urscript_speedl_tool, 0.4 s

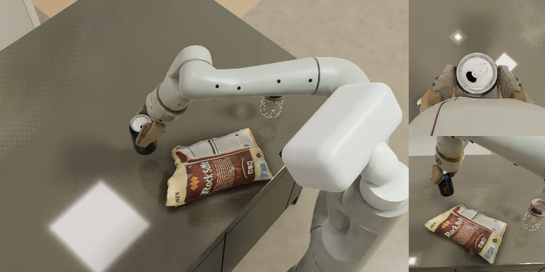R -160 1153 718, -56 83 -2, -4 0 100, 68. Camera 1305, 0 86 52, 100 0 0

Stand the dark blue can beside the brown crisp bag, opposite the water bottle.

speedl(in_tool([0.000, -0.251, -0.047, 0.00, 0.00, 0.00]), a=5)
rq_move(159)
